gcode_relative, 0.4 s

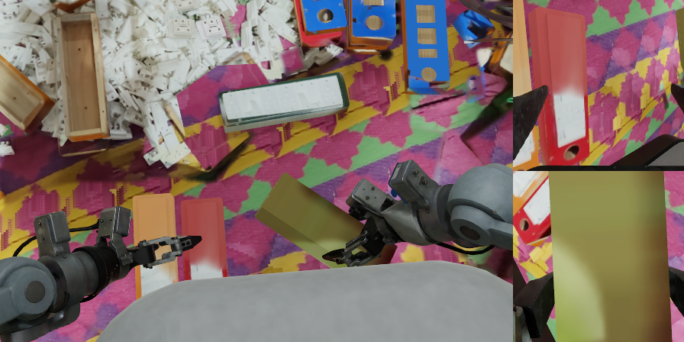R 210 -124 160, 0 55 -83, 76 -54 -36, 81. L 224 131 172, 25 -62 -74, -1 -77 64, 99. Camera 96 16 1201, 22 -2 -97, -9 -100 0

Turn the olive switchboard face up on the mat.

T1 G91 G1 X17.0 Y40.3 Z26.3 A11.4 B8.5 C-1.4 S39.5
T2 G91 G1 X17.0 Y-19.0 Z24.8 A-14.7 B-4.9 C2.7 S101.4
